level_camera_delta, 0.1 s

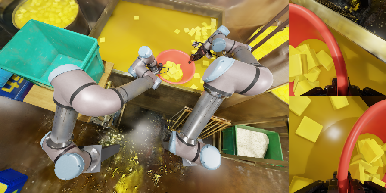R 424 838 626, -37 92 -12, -87 -39 -30, 18. L 127 839 520, 37 92 13, -87 39 -29, 18. Camera 953, 2 94 34, 100 -3 0

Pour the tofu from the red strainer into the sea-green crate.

R497485501500500500483 L496485502500500501482
